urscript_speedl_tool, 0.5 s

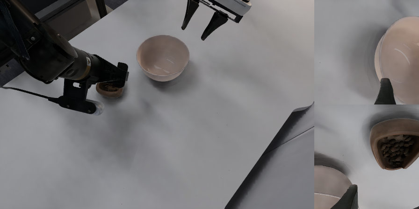R -137 444 316, 11 87 49, -97 -1 24, 99. L 95 400 418, -45 79 -41, -90 -38 22, 51. Camera 545, 0 89 46, 100 0 0

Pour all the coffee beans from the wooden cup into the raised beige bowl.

speedl(in_tool([0.026, -0.004, 0.054, 0.01, 0.00, 0.02]), a=5) # right
rq_move(0) # right
speedl(in_tool([0.005, -0.024, 0.072, 0.17, 0.11, 0.05]), a=5) # left
rq_move(127) # left
